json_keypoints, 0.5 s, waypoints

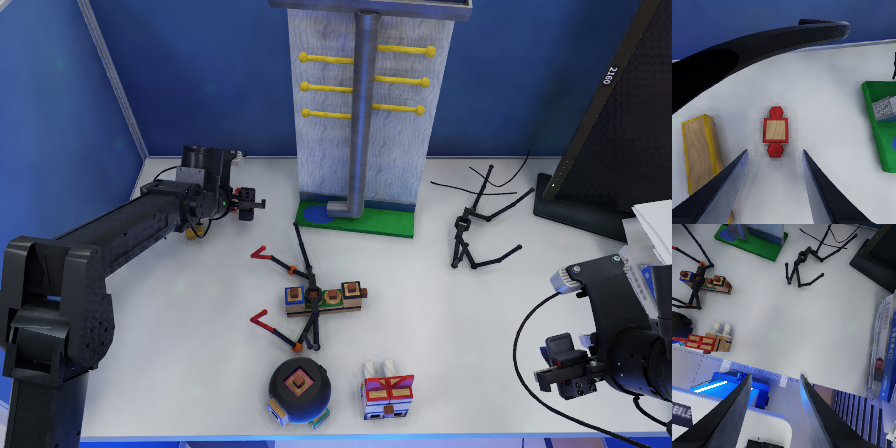R 222 -276 216, 54 13 -83, 23 -97 0, 49. L 624 183 40, 69 -10 -72, -14 -99 1, 54. Camera -2 2 703, 65 -3 -76, -3 -100 1
{"right": {"points": [156.5, -291.0, 315.3, 213.8, -242.0, 215.7, 229.6, -309.4, 215.7]}, "left": {"points": [541.6, 195.6, 126.6, 618.9, 146.6, 40.6, 629.4, 219.5, 40.1]}}

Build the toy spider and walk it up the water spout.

{"right": {"points": [151.7, -292.3, 312.9, 209.9, -243.1, 214.0, 225.7, -310.7, 214.0]}, "left": {"points": [544.4, 197.2, 126.1, 622.9, 148.3, 41.3, 633.2, 221.1, 40.7]}}
